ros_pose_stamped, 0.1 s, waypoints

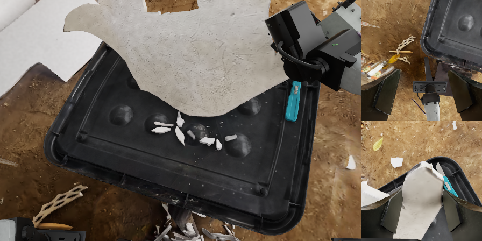R 433 -227 182, 75 -41 -52, -61 -72 -33, 70. L 278 447 302, 47 -1 -88, 0 -100 1, 87. Camera -1 0 709, 44 8 -90, 3 -100 -8
right_pose: {position: {x: 0.4335, y: -0.2273, z: 0.1817}, orientation: {x: 0.786, y: -0.376, z: 0.491, w: 0.023}}
right_gripper: {position: 0.0700}
left_pose: {position: {x: 0.2777, y: 0.4469, z: 0.3023}, orientation: {x: 0.971, y: 0.002, z: 0.241, w: 0.004}}
left_gripper: {position: 0.0870}

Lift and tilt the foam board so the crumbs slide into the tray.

right_pose: {position: {x: 0.4455, y: -0.2301, z: 0.1773}, orientation: {x: 0.816, y: -0.378, z: 0.436, w: 0.035}}
right_gripper: {position: 0.0292}
left_pose: {position: {x: 0.2776, y: 0.4469, z: 0.3023}, orientation: {x: 0.971, y: 0.002, z: 0.241, w: 0.004}}
